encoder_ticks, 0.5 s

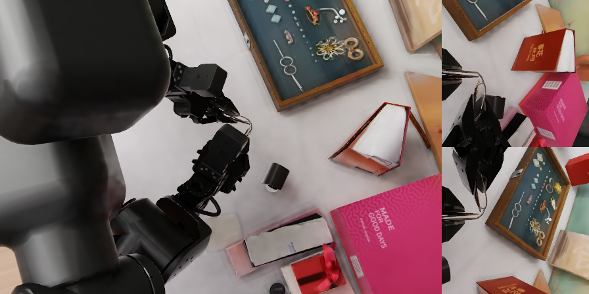R joints 40 -15 29 -140 15 49 12, 254 -27 152, 60 46 -66, 60 -80 -1, 8. L joints 5 50 -56 -136 47 35 39, 252 31 152, 59 -45 -67, -59 -80 2, 8. Camera 155 -214 1190, 6 18 -98, 95 -31 0
2501,1879,2378,454,2217,2607,2179,8,2105,2615,1410,497,2582,2446,2492,8

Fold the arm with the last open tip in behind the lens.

2501,1881,2380,457,2215,2611,2174,20,2110,2611,1409,501,2580,2443,2497,0
